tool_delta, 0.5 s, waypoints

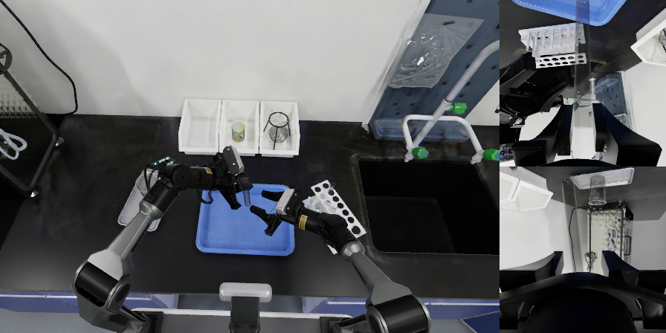R 48 789 399, -84 24 48, -50 0 -87, 45. L 4 730 431, 73 61 31, -35 -5 93, 19. Camera 1052, 2 83 55, 100 -2 0

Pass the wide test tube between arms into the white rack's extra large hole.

R477494497503495500499 L498500499500499500487
